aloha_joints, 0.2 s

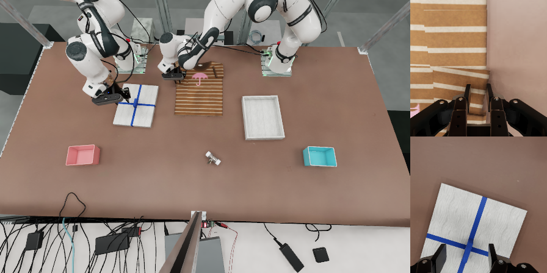R joints 50 -18 -35 -147 -14 132 12, 410 -419 203, 1 0 -100, 24 -97 0, 55. L joints -78 49 0 -85 0 134 -80, 141 -170 17, 0 1 -100, 3 -100 -1, 26. Camera 872 33 1034, -31 -1 -95, -2 100 0
[-1.366, 0.850, 0.002, -1.488, 0.004, 2.338, -1.403, 0.29, 0.869, -0.322, -0.612, -2.573, -0.247, 2.305, 0.201, 0.63]

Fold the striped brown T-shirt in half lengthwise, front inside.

[-1.366, 0.848, 0.002, -1.502, 0.002, 2.358, -1.409, 0.00, 0.869, -0.322, -0.612, -2.573, -0.247, 2.305, 0.201, 0.63]
